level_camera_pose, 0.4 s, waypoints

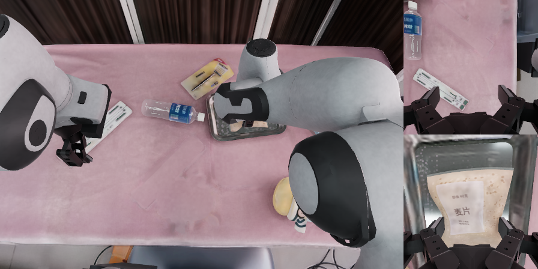R 129 841 442, 0 100 0, 9 0 -100, 77. L -248 555 233, 1 100 2, -7 2 -100, 85. Camera 868, -1 92 40, 100 2 0
R532710361500600500509500400077 L438639308501600502493502400085

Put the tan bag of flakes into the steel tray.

R532712363500600500508500400059
